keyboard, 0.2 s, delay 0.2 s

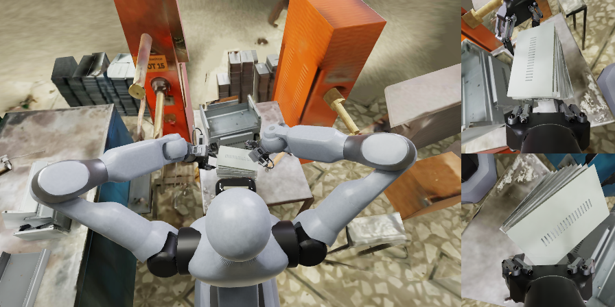R 88 961 639, -23 90 37, -66 -42 63, 90. L -81 943 592, 44 84 31, -7 38 -92, 44. Camera 1167, -1 83 56, 100 1 0

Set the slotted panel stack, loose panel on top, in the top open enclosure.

R> d2 r29 w7 q1 x2 L> d3 r29 w5 q1 x1
